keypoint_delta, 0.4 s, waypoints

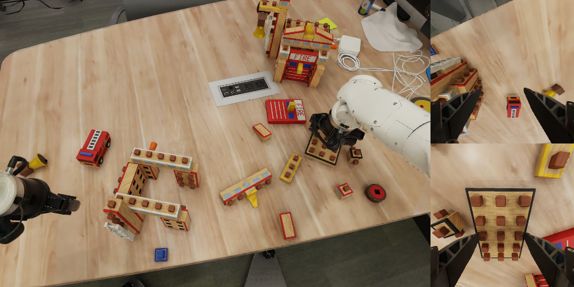R 355 705 450, 12 97 23, -90 1 44, 77. L -361 600 206, 4 97 25, -98 -1 19, 81. Camera 744, 0 86 51, 100 0 0

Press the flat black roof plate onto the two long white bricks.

R500463502462501520537500483 L500500500495500501504500499
